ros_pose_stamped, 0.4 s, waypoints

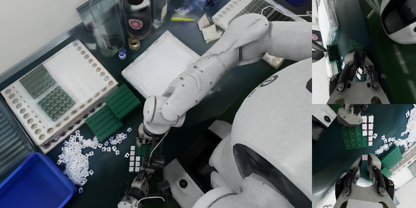R 253 239 85, 1 36 -93, 68 68 27, 15. L 163 285 13, 30 -76 -57, -65 28 -71, 0. Camera 158 261 819, 23 -20 -95, -66 -75 0
right_pose: {position: {x: 0.2532, y: 0.2393, z: 0.0853}, orientation: {x: -0.360, y: -0.915, z: -0.172, w: 0.062}}
right_gripper: {position: 0.0150}
left_pose: {position: {x: 0.1633, y: 0.2846, z: 0.0129}, orientation: {x: 0.387, y: -0.798, z: 0.460, w: 0.033}}
left_gripper: {position: 0.0000}

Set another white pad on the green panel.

right_pose: {position: {x: 0.2373, y: 0.2829, z: 0.0339}, orientation: {x: -0.347, y: -0.920, z: -0.172, w: 0.062}}
right_gripper: {position: 0.0000}
left_pose: {position: {x: 0.1633, y: 0.2847, z: 0.0129}, orientation: {x: 0.387, y: -0.798, z: 0.460, w: 0.033}}
left_gripper: {position: 0.0003}
